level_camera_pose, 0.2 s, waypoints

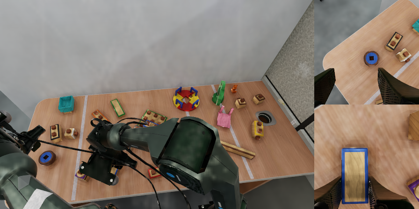R -144 638 215, -1 100 0, -93 -1 37, 31. L -364 460 174, -44 85 28, 54 0 84, 58. Camera 657, 0 80 60, 100 0 0
R464660304499600500407499537031 L409615294456585528554500584058

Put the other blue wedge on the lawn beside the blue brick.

R464656304500600500408500538000 L409615294456585528554500584059
